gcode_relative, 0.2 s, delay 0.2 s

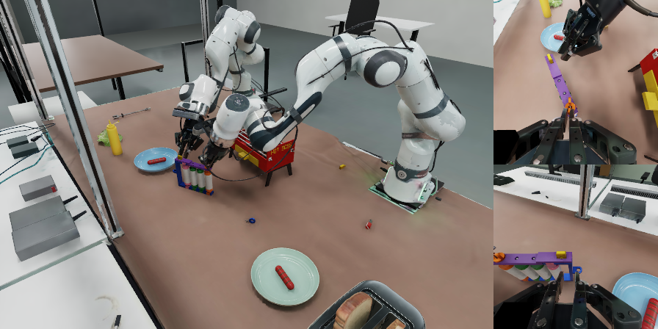R 631 -123 126, 62 30 -72, 44 -90 0, 20. L 607 45 152, 3 -50 -86, -100 -5 0, 4. Camera 1126 908 806, -53 -65 -55, -78 63 0

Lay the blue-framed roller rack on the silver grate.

T1 G91 G1 X0.0 Y0.0 Z0.0 A0.0 B0.0 C0.0 S20.3
T2 G91 G1 X-0.3 Y0.2 Z0.0 A0.0 B0.0 C0.0 S0.2
